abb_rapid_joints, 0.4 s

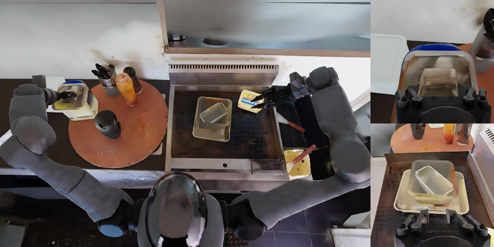R joints -103 -40 50 70 81 7 -83, 494 -319 303, 6 70 -72, 100 -8 0, 32. L joints 98 57 2 -74 -142 23 31, 573 613 238, 56 6 -83, 10 -100 -1, 74. Camera -24 -28 1182, 43 3 -90, 2 -100 -2
T_ROB_R: MoveAbsJ [-103.3,-40.0,49.6,70.1,80.7,7.0,-83.3], vmax, fine, tool0;
T_ROB_R: g_MoveTo 32.4;
T_ROB_L: MoveAbsJ [97.7,57.1,1.8,-73.8,-141.9,23.1,31.0], vmax, fine, tool0;
T_ROB_L: g_MoveTo 73.9;

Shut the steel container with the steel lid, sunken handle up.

T_ROB_R: g_MoveTo 31.4;
T_ROB_L: MoveAbsJ [96.7,58.1,2.3,-73.0,-141.5,24.9,32.2], vmax, fine, tool0;
T_ROB_L: g_MoveTo 56.1;
